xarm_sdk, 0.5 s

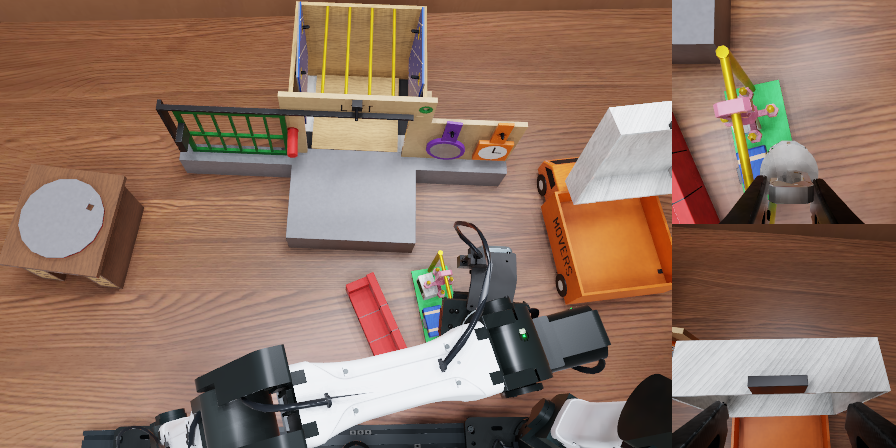R 338 -395 340, 65 3 -76, 8 -100 2, 59. L 178 -149 136, 50 -4 -87, -8 -100 0, 18. Camera 32 31 893, 33 0 -94, -2 -100 0
right.set_servo_cartesian([338.3, -395.4, 339.8, 178.3, -40.9, 5.5])
right.set_gripper_position(537)
left.set_servo_cartesian([178.2, -149.3, 135.9, -179.9, -30.1, -4.8])
left.set_gripper_position(168)

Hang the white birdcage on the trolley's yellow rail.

right.set_servo_cartesian([340.3, -392.7, 330.9, 179.8, -40.0, 5.1])
right.set_gripper_position(547)
left.set_servo_cartesian([173.3, -135.9, 136.4, -179.4, -30.1, -5.5])
left.set_gripper_position(117)
